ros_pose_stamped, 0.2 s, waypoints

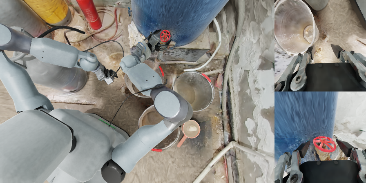R 715 -107 649, 94 -30 -14, -31 -95 0, 88. L 373 95 389, 9 -32 -94, -86 46 -24, 55. Camera 225 -186 1325, 16 9 -98, 49 -87 0
right_pose: {position: {x: 0.7145, y: -0.1073, z: 0.6489}, orientation: {x: 0.745, y: -0.116, z: 0.649, w: 0.103}}
right_gripper: {position: 0.0881}
left_pose: {position: {x: 0.3728, y: 0.0948, z: 0.3894}, orientation: {x: 0.494, y: -0.854, z: 0.161, w: 0.040}}
left_gripper: {position: 0.0550}

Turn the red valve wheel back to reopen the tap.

right_pose: {position: {x: 0.7159, y: -0.1079, z: 0.6501}, orientation: {x: 0.745, y: -0.117, z: 0.649, w: 0.104}}
right_gripper: {position: 0.0698}
left_pose: {position: {x: 0.3733, y: 0.0947, z: 0.3896}, orientation: {x: 0.493, y: -0.854, z: 0.162, w: 0.039}}
left_gripper: {position: 0.0555}
